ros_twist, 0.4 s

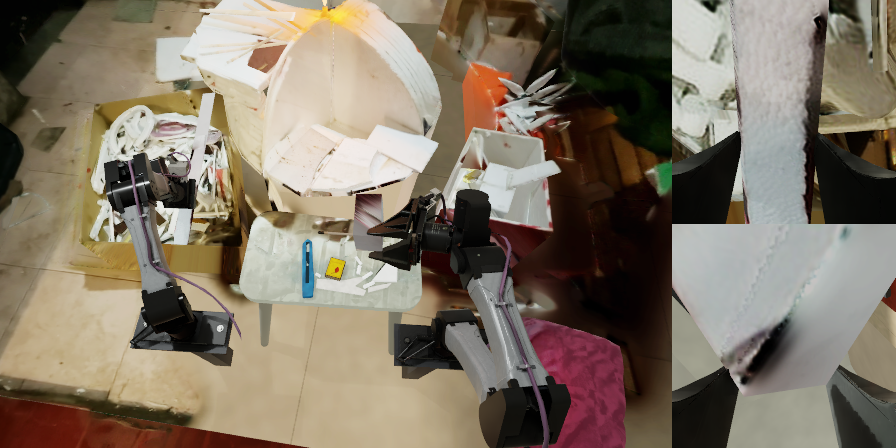R 141 -119 682, 20 95 -23, -34 -15 -93, 62. L 470 495 201, 51 1 -86, 2 -100 0, 53. Camera -193 -49 1389, 46 1 -89, 6 -100 2

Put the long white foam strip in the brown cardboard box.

right_twist: {linear: {x: 0.000, y: 0.000, z: 0.000}, angular: {x: 0.00, y: 0.00, z: 0.00}}
right_gripper: {position: 0.022}
left_twist: {linear: {x: 0.002, y: 0.000, z: -0.025}, angular: {x: 0.00, y: 0.00, z: 0.00}}
left_gripper: {position: 0.013}
